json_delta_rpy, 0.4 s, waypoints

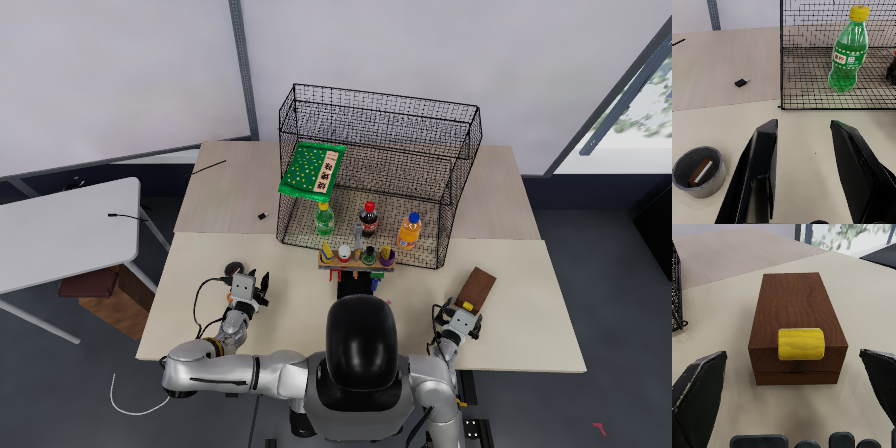R 219 -309 49, 80 -55 -24, -57 -82 -2, 81. L 270 240 160, 95 -20 -24, -21 -98 -1, 30. Camera -150 38 1027, 55 1 -83, 0 -100 -1

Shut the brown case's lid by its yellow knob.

{"right": {"position": {"x": -1.1, "y": -1.5, "z": -17.9}, "rotation": {"roll": 0.2, "pitch": 1.3, "yaw": -1.0}}, "left": {"position": {"x": 0.3, "y": -0.7, "z": -0.4}, "rotation": {"roll": -0.4, "pitch": 0.0, "yaw": -0.1}}}
